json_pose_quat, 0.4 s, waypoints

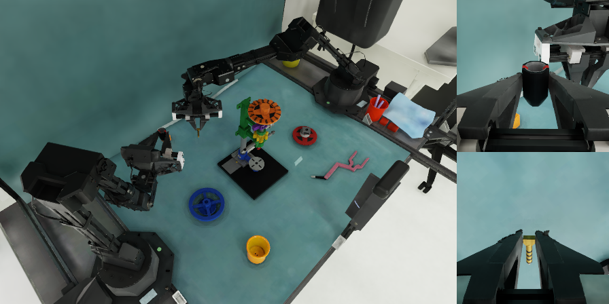R 216 59 74, 3 2 -100, -62 -78 -4, 9. L 195 201 162, 63 -78 1, -78 -63 0, 22. Camera -332 450 824, 43 -42 -80, -69 -72 0
{"right": {"position": [0.216, 0.059, 0.074], "rotation": [0.016, -0.945, 0.328, -0.012], "gripper": 0.009}, "left": {"position": [0.195, 0.201, 0.162], "rotation": [0.308, 0.633, -0.303, 0.642], "gripper": 0.022}}

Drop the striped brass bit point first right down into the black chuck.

{"right": {"position": [0.231, 0.005, 0.148], "rotation": [0.035, -0.949, 0.260, -0.176], "gripper": 0.000}, "left": {"position": [0.195, 0.201, 0.163], "gripper": 0.007}}
